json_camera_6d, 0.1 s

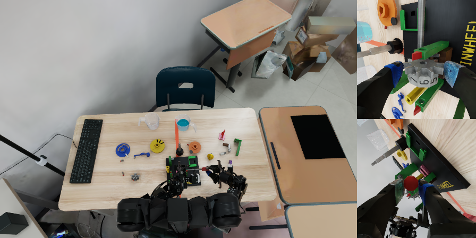R 155 273 1173, -70 -19 69, 10 93 35, 18. L 24 286 1168, 19 -12 97, 7 99 10, 56. Camera 1242, -2 -50 -87
{"right": {"position": [0.155, 0.273, 1.173], "rotation": [0.710, -0.316, 0.629, 0.103, 0.931, 0.351], "gripper": 0.018}, "left": {"position": [0.024, 0.286, 1.168], "rotation": [0.979, -0.045, -0.198, 0.066, 0.992, 0.104], "gripper": 0.056}}

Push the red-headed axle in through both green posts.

{"right": {"position": [0.151, 0.269, 1.168], "rotation": [0.699, -0.324, 0.637, 0.094, 0.925, 0.368], "gripper": 0.004}, "left": {"position": [0.028, 0.286, 1.166], "rotation": [0.974, -0.046, -0.221, 0.069, 0.993, 0.100], "gripper": 0.042}}
